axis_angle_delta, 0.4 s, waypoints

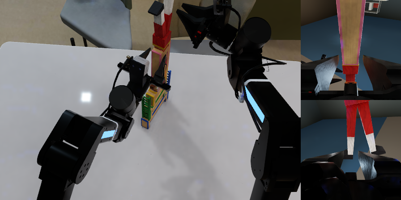R 562 -118 516, 54 82 20, -84 52 17, 31. L 540 -53 368, 82 -51 27, 53 85 -1, 50. Camera 6 -11 1023, 50 -2 -86, -4 -100 1

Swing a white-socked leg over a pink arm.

right position: 1.1 1.7 0.4; rotation: 0.59 0.80 -0.10 0.6; gripper: 3.0
left position: -0.2 0.0 -0.2; rotation: 0.52 0.84 -0.13 0.1; gripper: 5.1
